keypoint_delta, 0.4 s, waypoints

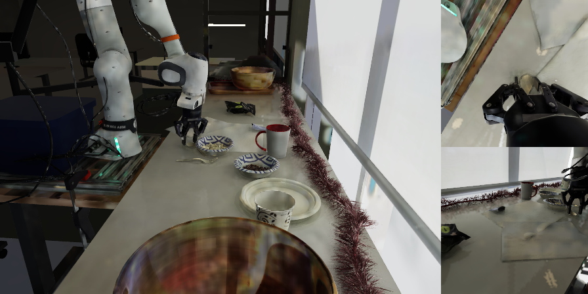R -124 455 1205, -13 99 10, 86 6 51, 45. Camera 477, 0 37 93, 100 0 0

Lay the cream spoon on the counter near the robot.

R506503500496500496504500500
